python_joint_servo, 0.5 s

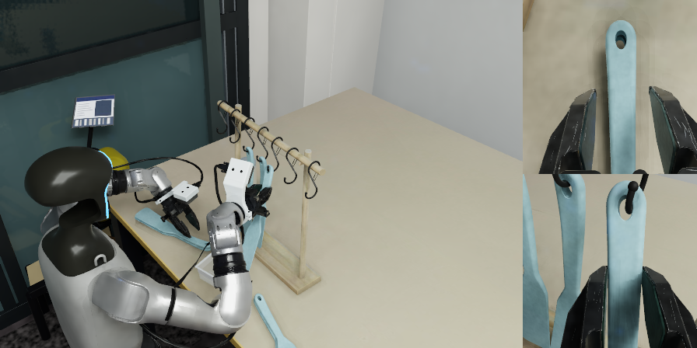R joints -57 -39 22 -20 76 49 -44, 398 -51 268, 94 31 -11, 32 -94 9, 20. L joints -52 64 -56 22 -38 13 -62, 324 155 51, 20 -65 -74, -96 -29 -1, 32. Camera -218 -757 957, 54 62 -57, 76 -65 0
right.servo_j([-0.991, -0.676, 0.382, -0.351, 1.319, 0.848, -0.764])
right.gripper.move(0.020)
left.servo_j([-0.913, 1.121, -0.982, 0.379, -0.671, 0.222, -1.079])
left.gripper.move(0.032)

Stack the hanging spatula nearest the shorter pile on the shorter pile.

right.servo_j([-1.173, -0.776, 0.287, -0.122, 1.683, 1.094, -0.705])
right.gripper.move(0.000)
left.servo_j([-0.748, 1.291, -0.797, 0.069, -0.946, 0.215, -0.774])
left.gripper.move(0.033)
